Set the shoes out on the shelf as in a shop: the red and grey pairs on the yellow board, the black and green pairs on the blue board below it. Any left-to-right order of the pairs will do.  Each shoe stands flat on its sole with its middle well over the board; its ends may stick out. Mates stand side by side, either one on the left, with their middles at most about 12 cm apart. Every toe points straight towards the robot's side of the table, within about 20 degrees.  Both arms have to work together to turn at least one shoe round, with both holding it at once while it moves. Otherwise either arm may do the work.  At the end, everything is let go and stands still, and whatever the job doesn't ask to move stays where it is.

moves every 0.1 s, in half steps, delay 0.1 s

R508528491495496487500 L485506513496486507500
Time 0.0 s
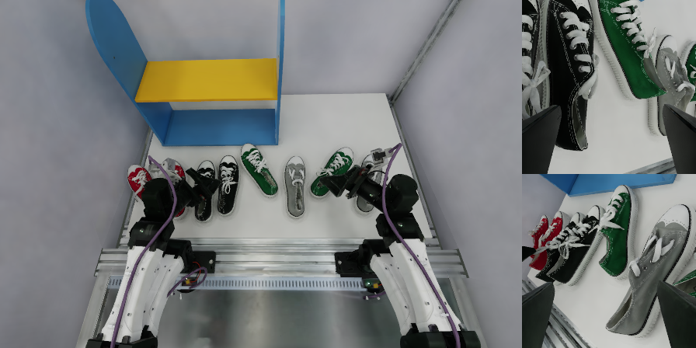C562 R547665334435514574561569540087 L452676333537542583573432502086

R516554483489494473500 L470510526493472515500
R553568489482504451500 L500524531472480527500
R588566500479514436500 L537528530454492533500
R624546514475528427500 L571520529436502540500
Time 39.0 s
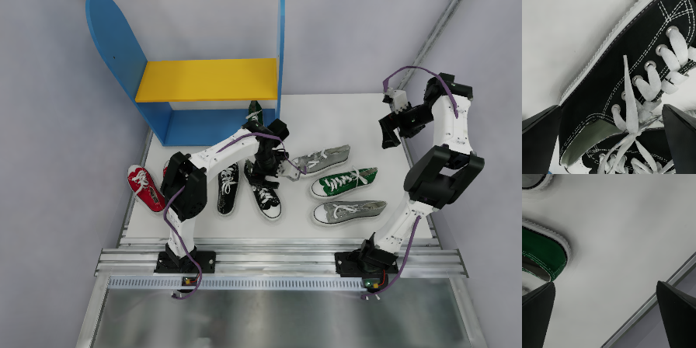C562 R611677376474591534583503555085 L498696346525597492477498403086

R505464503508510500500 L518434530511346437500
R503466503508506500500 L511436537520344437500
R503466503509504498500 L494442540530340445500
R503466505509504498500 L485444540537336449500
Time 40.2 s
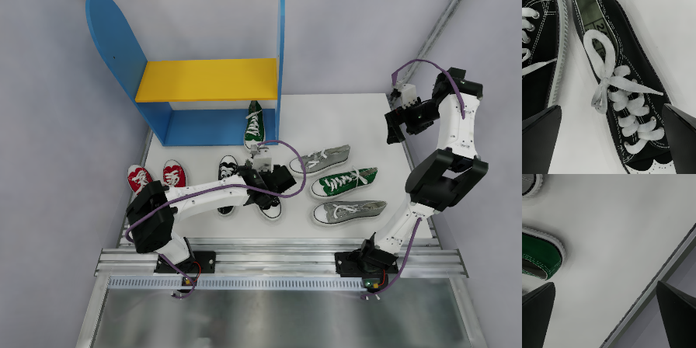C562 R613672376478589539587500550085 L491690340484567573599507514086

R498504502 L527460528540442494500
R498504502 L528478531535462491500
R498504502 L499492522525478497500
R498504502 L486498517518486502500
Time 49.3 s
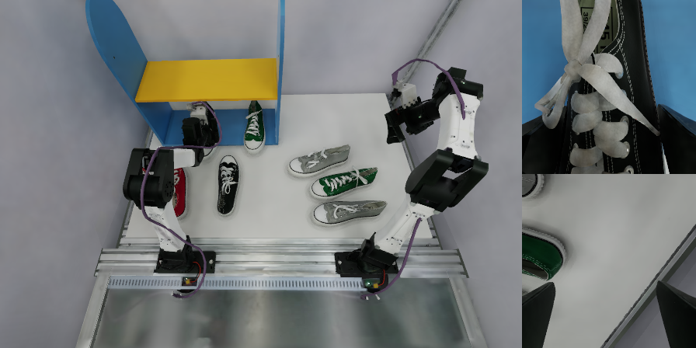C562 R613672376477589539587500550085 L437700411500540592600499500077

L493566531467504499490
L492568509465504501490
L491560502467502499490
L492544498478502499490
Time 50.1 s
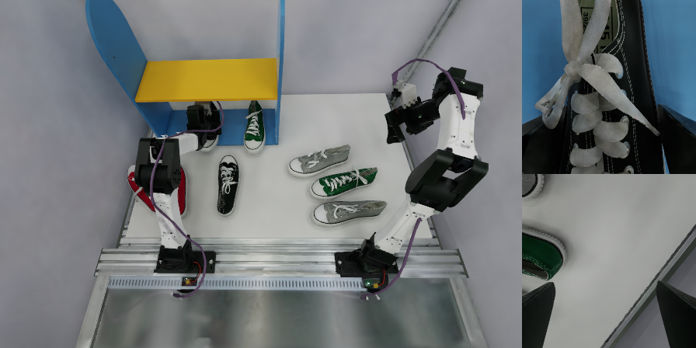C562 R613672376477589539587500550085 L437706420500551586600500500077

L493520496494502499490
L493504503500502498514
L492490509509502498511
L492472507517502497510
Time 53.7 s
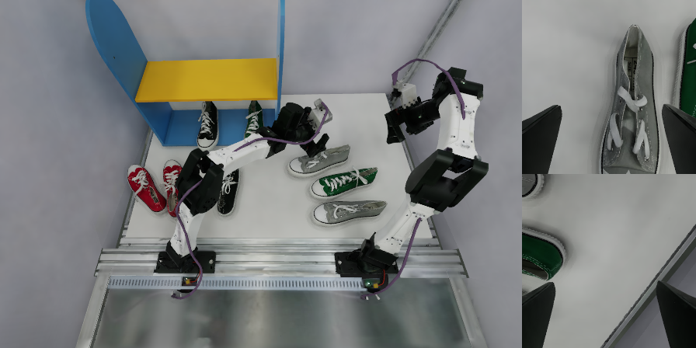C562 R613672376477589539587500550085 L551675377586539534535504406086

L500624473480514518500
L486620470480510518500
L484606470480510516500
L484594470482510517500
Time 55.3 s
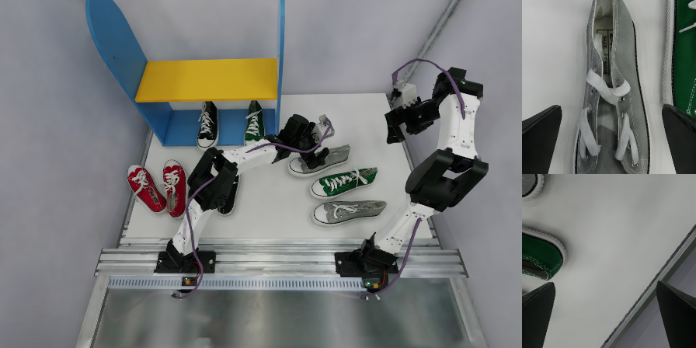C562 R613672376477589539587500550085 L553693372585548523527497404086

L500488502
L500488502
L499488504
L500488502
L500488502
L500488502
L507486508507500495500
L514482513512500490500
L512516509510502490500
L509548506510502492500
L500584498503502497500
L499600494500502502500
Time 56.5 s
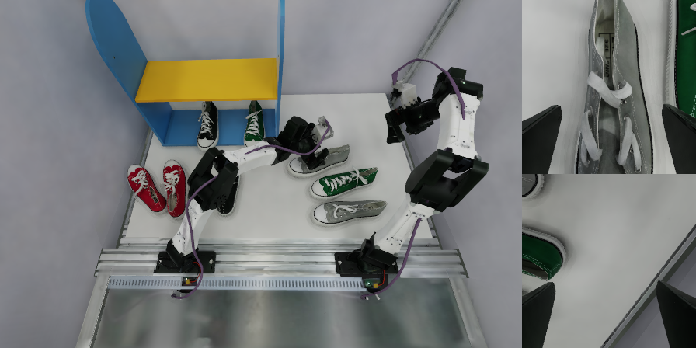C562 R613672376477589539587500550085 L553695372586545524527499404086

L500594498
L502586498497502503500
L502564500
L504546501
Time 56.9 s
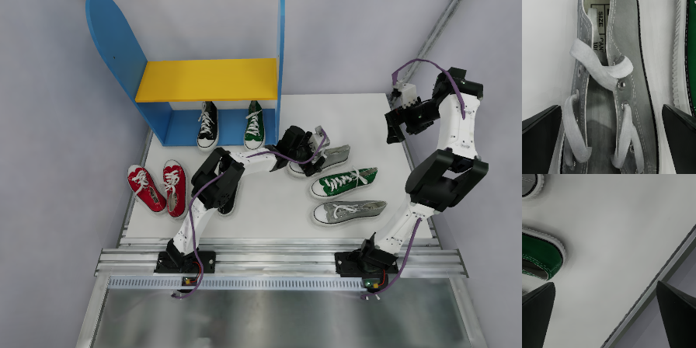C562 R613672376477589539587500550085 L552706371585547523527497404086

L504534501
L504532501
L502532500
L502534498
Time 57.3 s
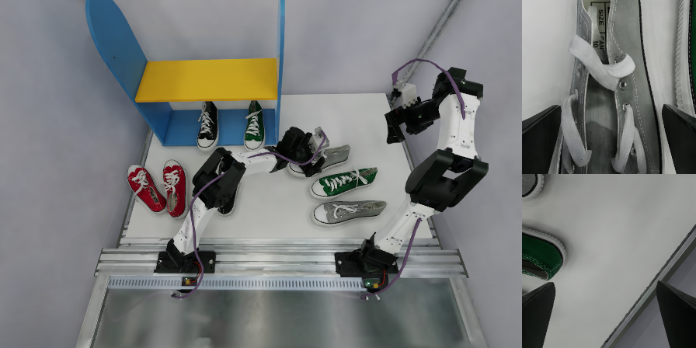C562 R613672376477589539587500550085 L552706371585547523527498404086

L500536498497502503500
L500536498
L493536492492502509460
L488522487492502510460
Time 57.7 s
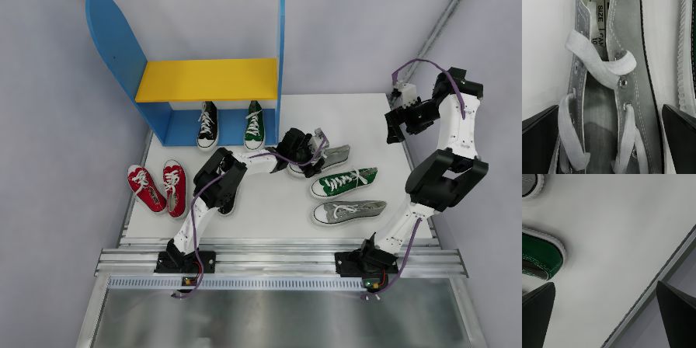C562 R613672376477589539587500550085 L552709371585547523527497404083

L489474494494498509460
L486444499494492509460
L469404504496480509460
L452364506496466507490
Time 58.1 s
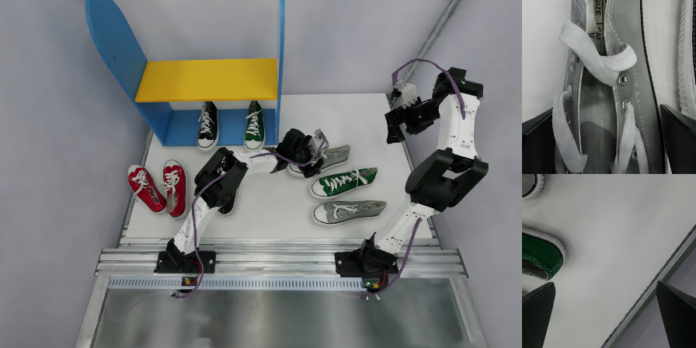C562 R613672376477589539587500550085 L551710370584549521527496404080

L422324500501450504490
L402290491506442499490
L387274482513436495490
L384270477516432491490
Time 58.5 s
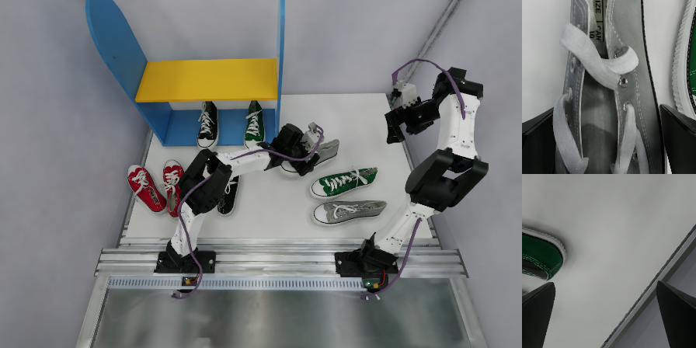C562 R613672376477589539587500550085 L539698368574559533545494411080

L377288474518428492490
L368312466515424495490
L358334466513422497490
L348346466513418499490
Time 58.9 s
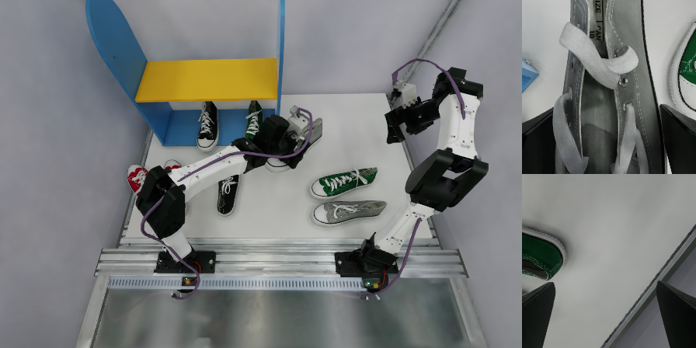C562 R613672376477589539587500550085 L522671363561556557569499427080

L340354474515418497490
L335356479517416497490
L341350497519420496490
L350338511522422492490
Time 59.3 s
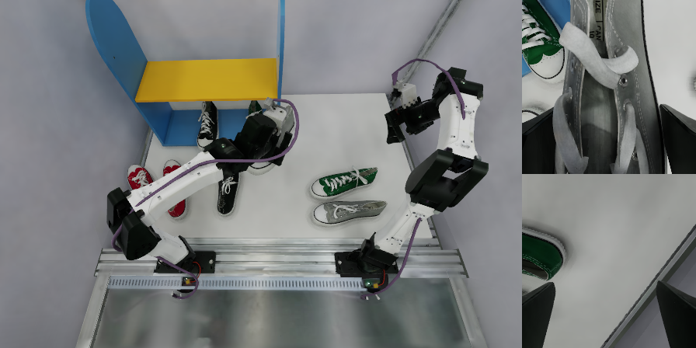C562 R613672376477589539587500550085 L502656358537556574588504453080

L381330532528434485490
L399334542529444480490
L421368536526458483490
L444402523521470486490
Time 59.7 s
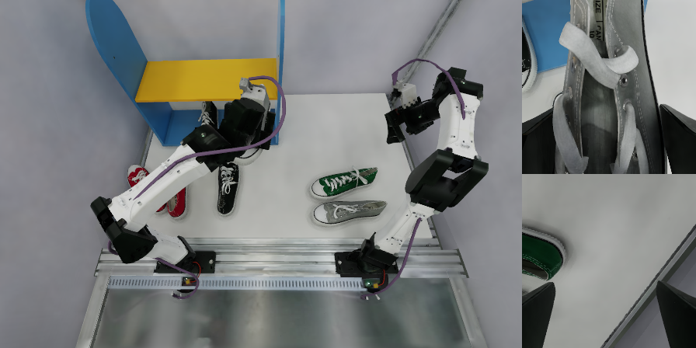C562 R613672376477589539587500550085 L488640362518551584597504477080

L465434511516480491490
L477450503514484493490
L480446506514486493490
L480444506516486491490
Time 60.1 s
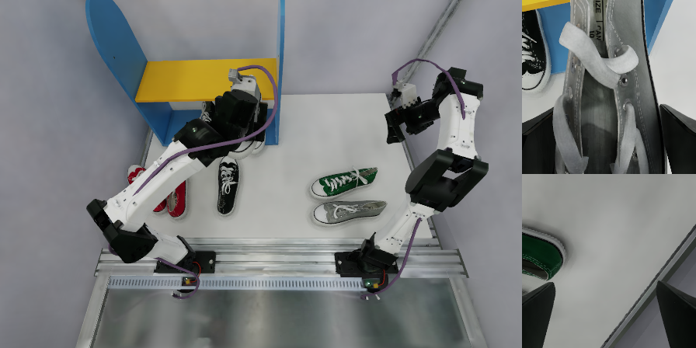C562 R613672376477589539587500550085 L485636363514549586598503482080

L482444506516486491490
L482446506516488491490
L487454505514490493490
L491468502509494494490
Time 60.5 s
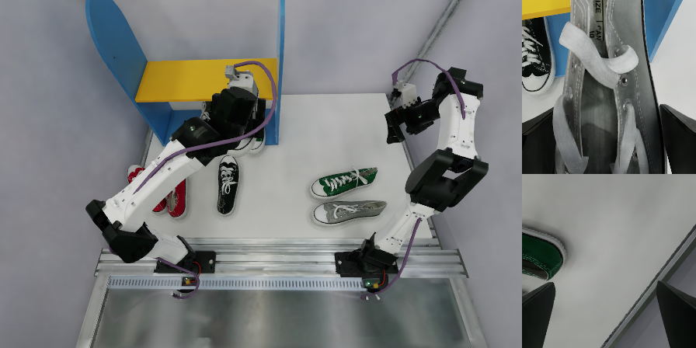C562 R613672376477589539587500550085 L483633364511546588599502486080

L496478499507498495490
L498486498
L501488496
L501492496
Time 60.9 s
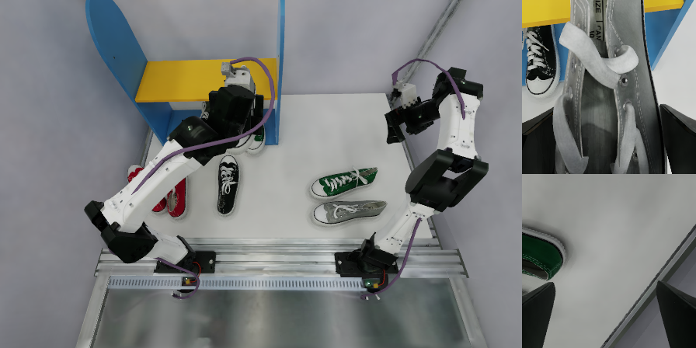C562 R613672376477589539587500550085 L482630365509543590599501489080

hold
L504506499
L506510501
L504512499
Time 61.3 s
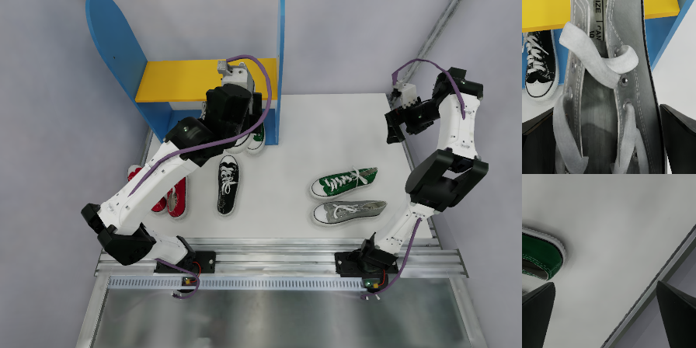C562 R613672376477589539587500550085 L482628365510541590599499489080

L504512499
L504512499
L504512499
L504510501
L514504511500504500490
L522498523504508499490
L526500561506508499490
L527504596506508499490
L523516632506504501490
L517512651506500501490
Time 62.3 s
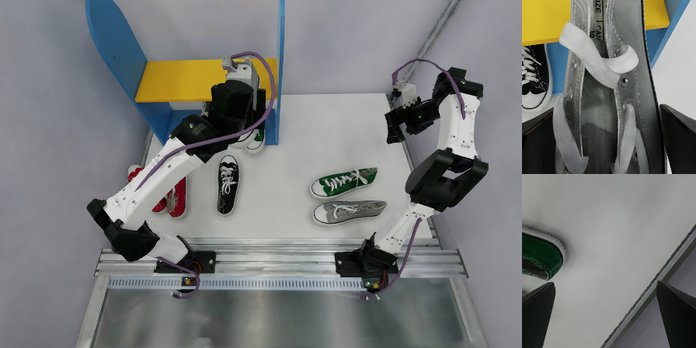C562 R613672376477589539587500550085 L485629371513540591599499486080

L517500651508502500490
L519490649511504498490
L516490645511504498490
L512496644508502500490
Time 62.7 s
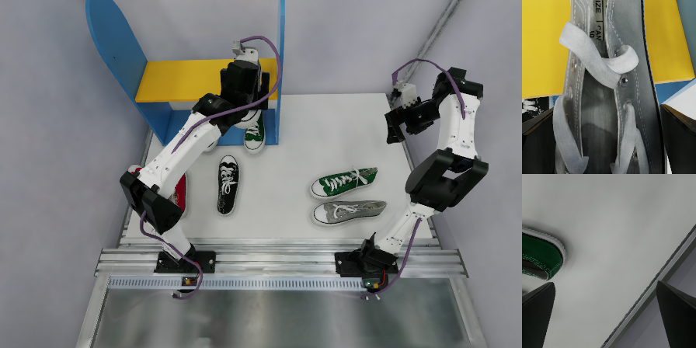C562 R613672376477589539587500550085 L487635394509541591599502489080

L511500631507502497490
L512502619507500495490
L504520577499502496490
L499530543492502498490
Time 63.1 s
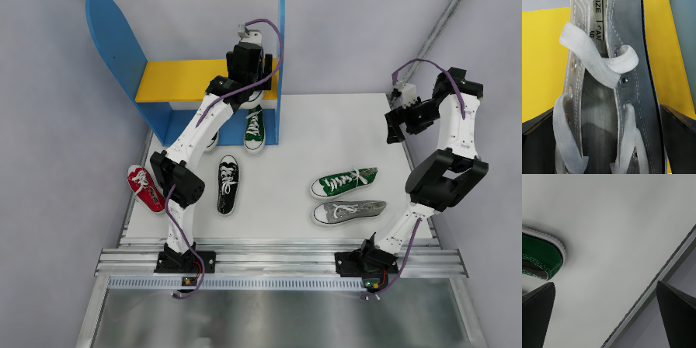C562 R613672376477589539587500550085 L489636415509536593600500491080

L492536517489504502490
L492534509487502501490
L492534509489502502490
L494534507489502502490
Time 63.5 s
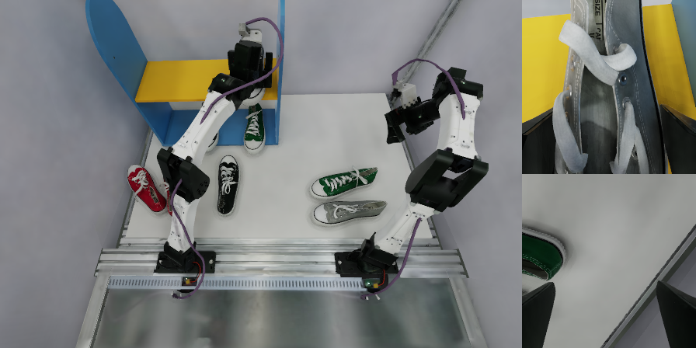C562 R613672376477589539587500550085 L490638418509537592600500490080

L492534507489502502490
L492534507489502502490
L492534507489502502490
L492532507489500502490
L492532507491500502514
L492528507491498502508
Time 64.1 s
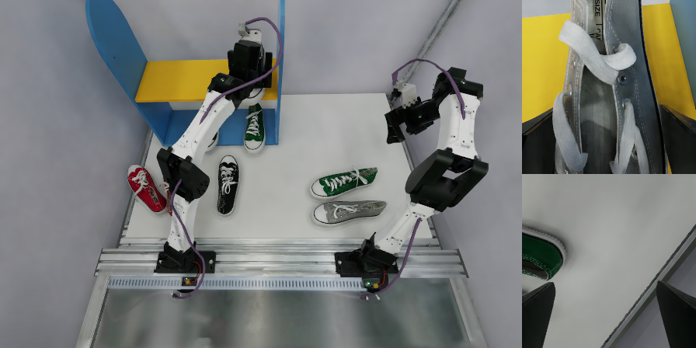C562 R613672376477589539587500550085 L490639418511538592599499489080

L492508509499498504507
L496486509507498504500
L498456500516498503500
L497426495526498501500
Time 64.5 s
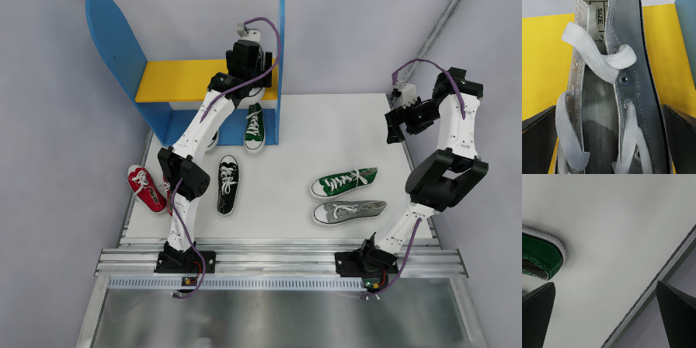C562 R613672376477589539587500550085 L489639419510538592599498490086

L497414487529498500500
L490408479527498500500
L485410456523494499500
L483412437519492496500
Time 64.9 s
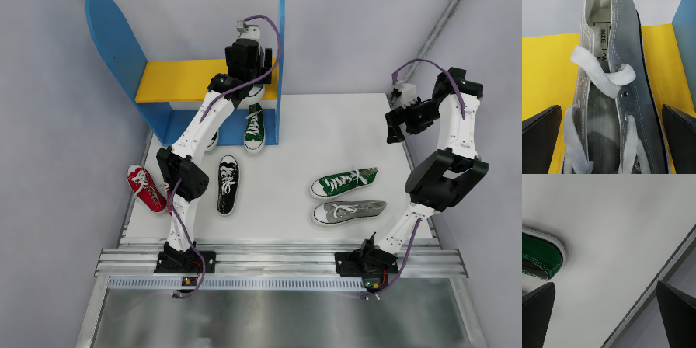C562 R613672376477589539587500550085 L489635421510530595600499490086

L478432383510492500500
L477442340504494501500
L488442317504500499500
L500430318509506494500
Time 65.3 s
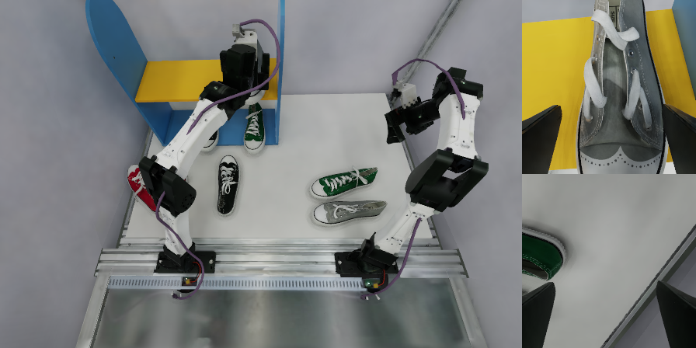C562 R613672376477589539587500550085 L486630406507530595600502492086

L532448351510520490500
L559484384506530491500
L595538401499542496500
L622578405494554501500
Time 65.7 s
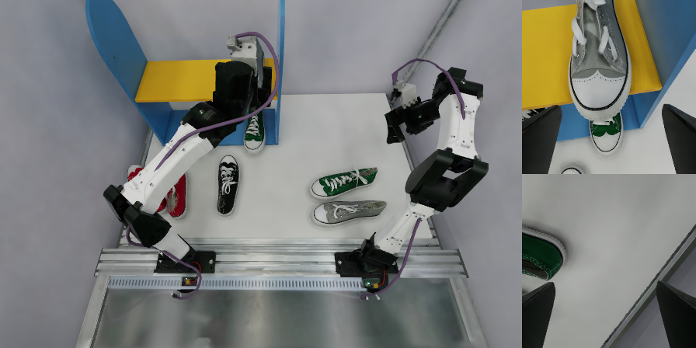C562 R613672376477589539587500550085 L490621384518524595598499482086

L639596395491562504500
L645586386494568501500
L641568383498568500500
L638560382500570498500
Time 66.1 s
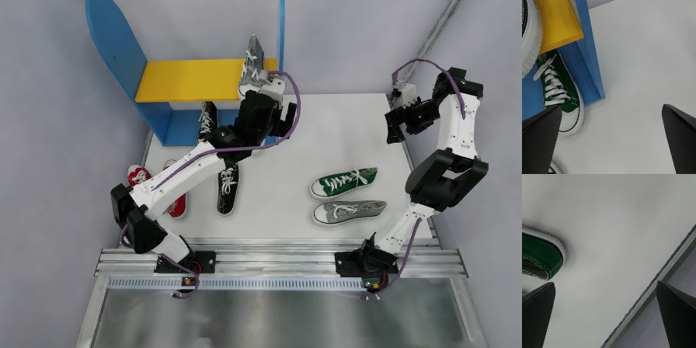C562 R613672376477589539587500550085 L510640370542533585590500456086

L636560382500570500500
L638568382500570500500
L640584380499572506500
L644604381496572509500
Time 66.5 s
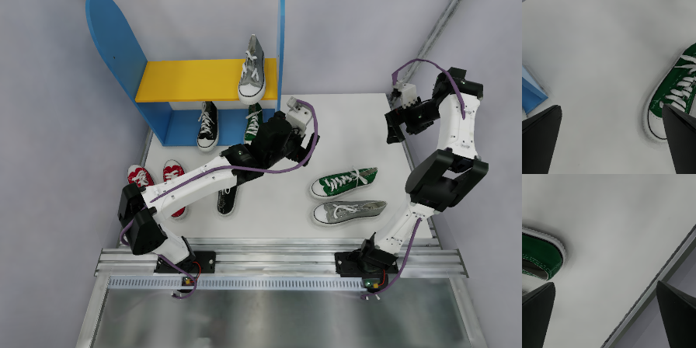C562 R613672376477589539587500550085 L530649354566534567571498430086

L640616378495574513500
L635614375497574514500
L629608376497572514500
L629598376499572512500
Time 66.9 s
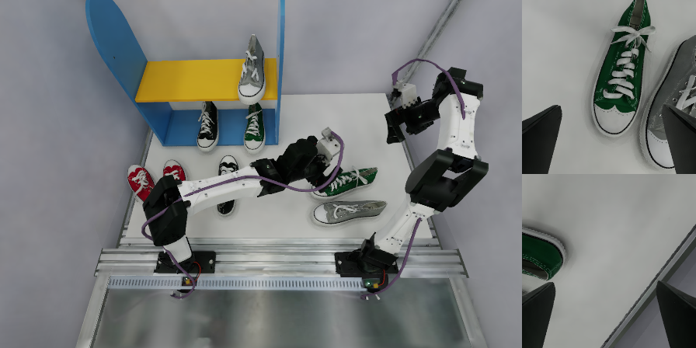C562 R613672376477589539587500550085 L550668338581543540545498411086

L627566394502562502500
L623540412506552493500
L589526439506536489500
L560526458506524489500
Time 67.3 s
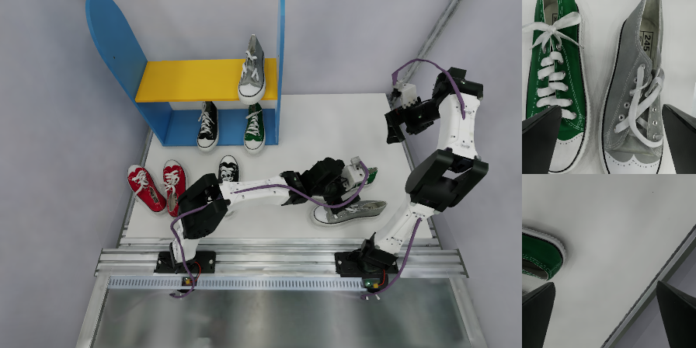C562 R613672376477589539587500550085 L567684325585549517521497402086

L527530471503514495500
L511536476502510498500
L503528474502510500500
L500526473502510502500
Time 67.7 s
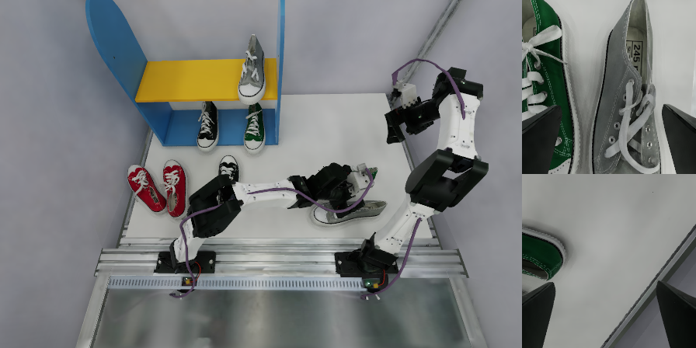C562 R613672376477589539587500550085 L572688324587547514516498401086

L498524473499510504500
L498522473499508504500
L498522473499508504500
L497522475499508504500
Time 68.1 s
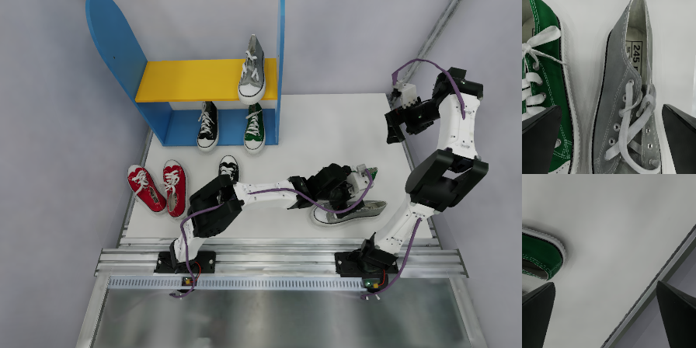C562 R613672376477589539587500550085 L572689324588546513516498401086

L497520475499508504500
L500514482500506502500
L500504490
hold
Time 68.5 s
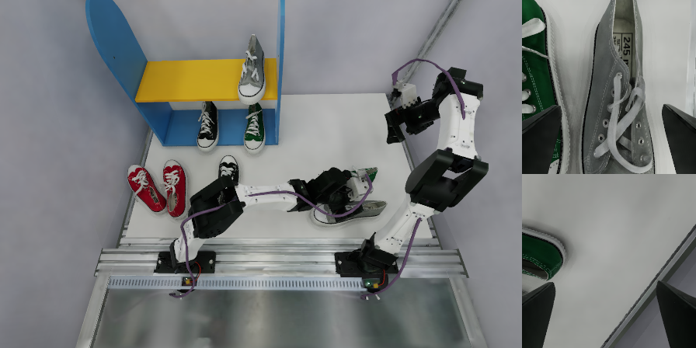C562 R613672376477589539587500550085 L572692320587548510513498401086

hold
hold
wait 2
L507496506503500495500
L515492507504500489500
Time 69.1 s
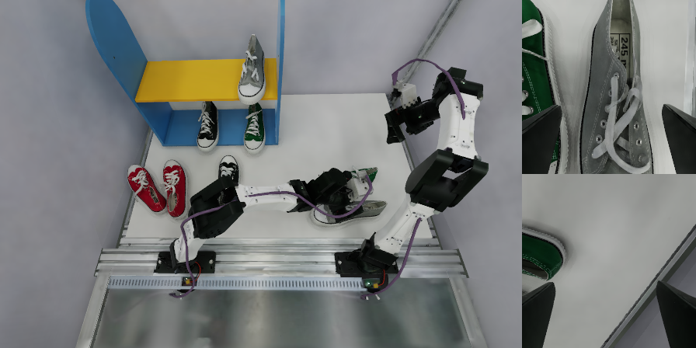C562 R613672376477589539587500550085 L572692320587548510512498401086

L517524506504500489500
L514560503504502493500
L504590499500502500500
L497602495499502506500
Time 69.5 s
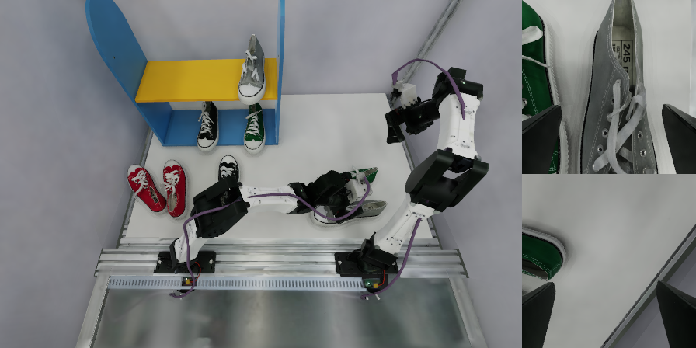C562 R613672376477589539587500550085 L574696320589544510512499401086

L497574497499500506500
L502544500
L506516501500500498500
L504508501
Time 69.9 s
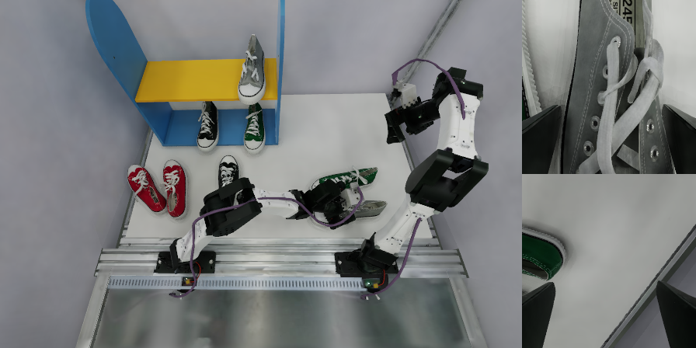C562 R613672376477589539587500550085 L572710320587549509511498401086

L502504500
L502504500
L502504500
L502504500
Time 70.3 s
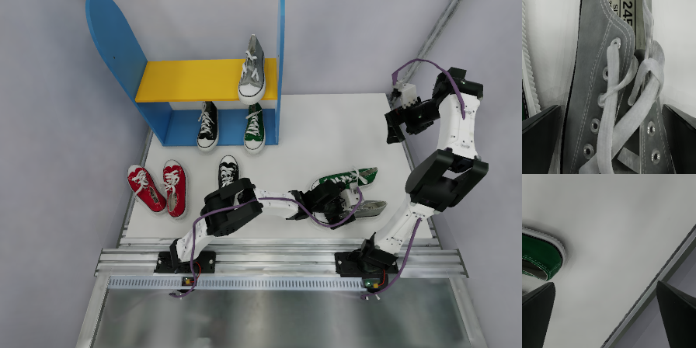C562 R613672376477589539587500550085 L572710320587548509511498401086

L500506500
L500508500
L493508496496500507460
L485508495495500513460
L484476499495496513460
L483446503496494511460
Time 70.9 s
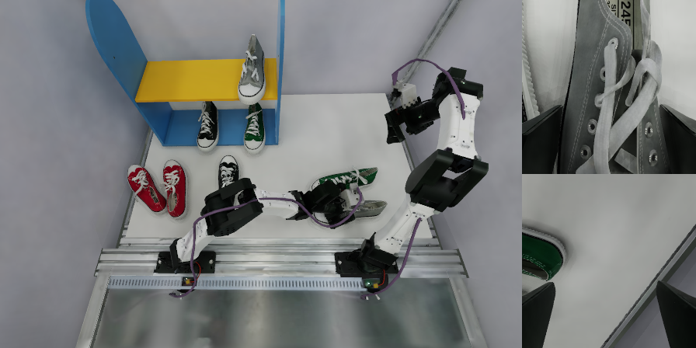C562 R613672376477589539587500550085 L572710319588548508511498401080

L461410510496484511460
L441374518498472508490
L405340525502460502490
L379314530503450495490
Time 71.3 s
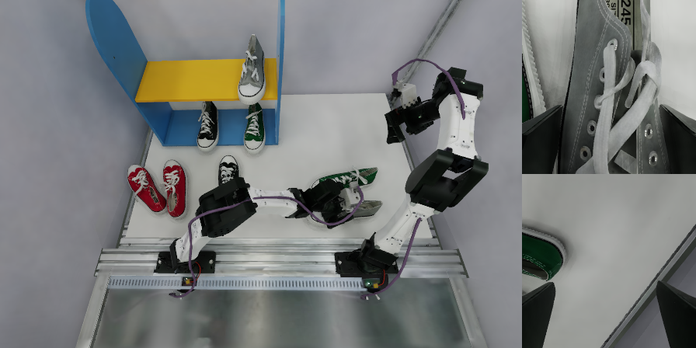C562 R613672376477589539587500550085 L566707319582556511515497401080

L360304534506444489490
L352306540507438487490
L345324545509434488490
L334346549508432491490
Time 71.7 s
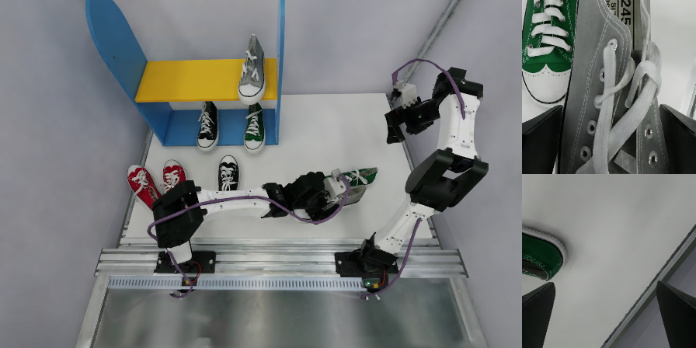C562 R613672376477589539587500550085 L547685320578556528534500406080

L326366551508428493490
L319376554507426495490
L318384557508426493490
L316390559508426493490
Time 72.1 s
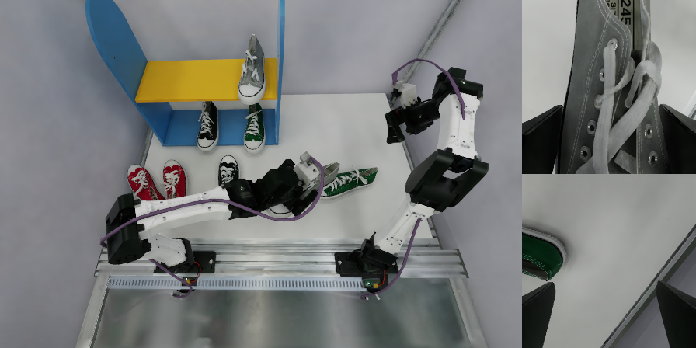C562 R613672376477589539587500550085 L524667324568554550558502418080

L319398562508426491490
L321402564508428491490
L328400570510430490490
L335392575513434486490
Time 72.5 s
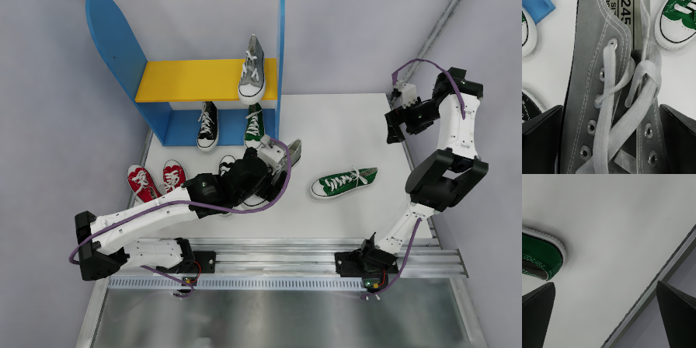C562 R613672376477589539587500550085 L500657332550554568579504438080

L344378590515438485490
L351372595518442483490
L356370610518446483490
L365374615517452487490
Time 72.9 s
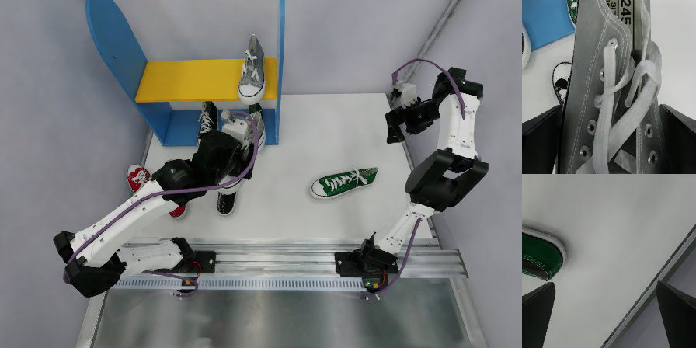C562 R613672376477589539587500550085 L477647346529551581594504465080

L394386604517462489490
L422400590516472491490
L457424550514486493490
L479434520514494493490
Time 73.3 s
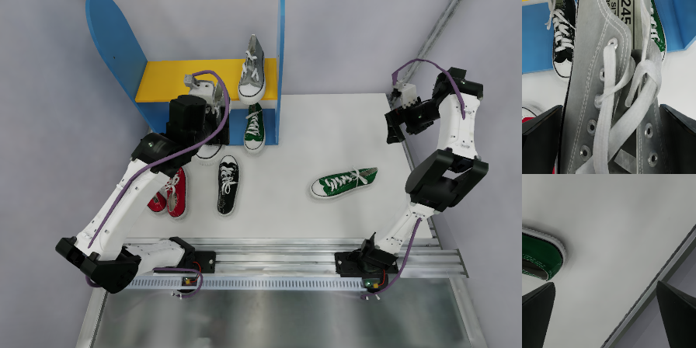C562 R613672376477589539587500550085 L460637363511549587599502487080

L489440504513496495490
L490440500516498493490
L489440502516496493490
L491440502518496494490
